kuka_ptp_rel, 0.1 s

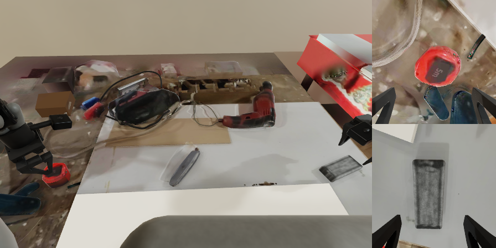R joints -89 71 -107 -74 8 -35 -56, 362 -406 84, -7 17 -98, 93 37 -1, 67. L joints -81 84 -95 -98 31 37 -46, 344 448 71, 1 1 -100, -73 -68 -1, 86. Torso joints 535. Base. Camera 64 59 498, 70 0 -71, 0 -100 0

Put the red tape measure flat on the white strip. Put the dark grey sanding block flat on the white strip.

R: PTP_REL {A1 1.01, A2 0.00, A3 -0.06, A4 0.00, A5 -0.80, A6 0.29, A7 1.63}
R: GRIP(67.6)
L: PTP_REL {A1 0.95, A2 -0.41, A3 -0.03, A4 0.00, A5 0.55, A6 0.00, A7 1.25}
L: GRIP(86.6)
